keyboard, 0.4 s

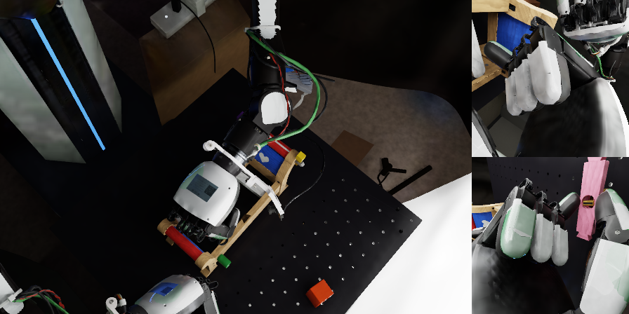R -49 859 65, 23 97 -10, -55 5 -83, 18, tips 38 93 69, 39 50 73, 24 75 5, 40 72 -8, 55 70 -19. L -49 856 249, -24 97 -8, -63 -22 -75, 16, tips 18 -93 80, 18 -50 80, 14 -73 18, 31 -73 7, 48 -74 -3. Camera 913, 0 91 41, 100 0 0

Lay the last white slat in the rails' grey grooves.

R> x18 L> a1 s1 j2 x2
